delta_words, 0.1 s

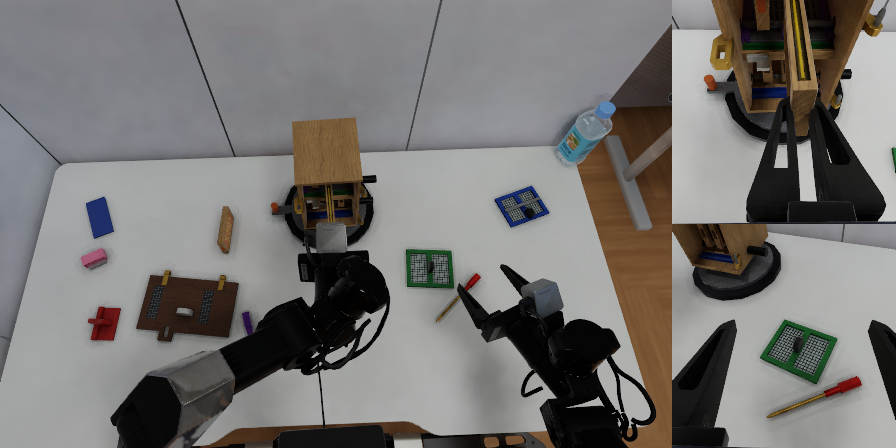R 236 701 224, -43 26 86, 90 10 42, 83. L -10 694 305, -3 38 92, 100 -2 4, 12. Camera 879, -1 91 42, 100 1 0

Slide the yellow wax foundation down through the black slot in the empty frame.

R open 1 L left 1 down 2 away 5 cw 1 tipleft 1 close 12
